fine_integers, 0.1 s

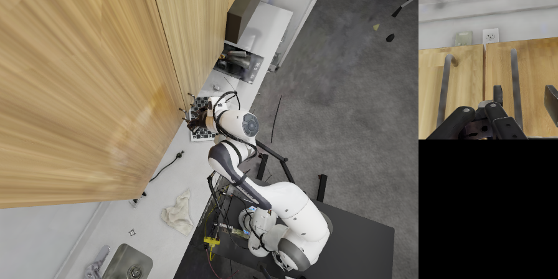R 507 -344 604, 70 -16 -70, 22 98 0, 44. Camera 317 -65 1337, 10 -28 -96, -94 -35 0
50660,-34399,60419,2616,23358,-1059,4426

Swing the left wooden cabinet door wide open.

52433,-34878,59247,2657,23331,-1132,4414
